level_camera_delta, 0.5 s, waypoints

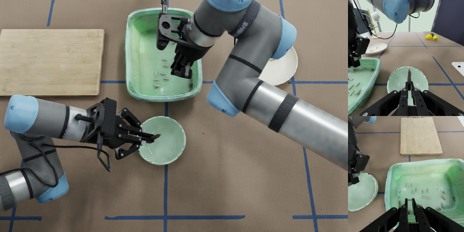R 11 696 397, -32 95 0, 1 0 100, 16. L -59 717 204, 82 58 -1, -1 0 -100, 11. Camera 796, 1 94 35, 100 -1 0

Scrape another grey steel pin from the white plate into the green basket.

R505527547500500487484 L500500500500500500490
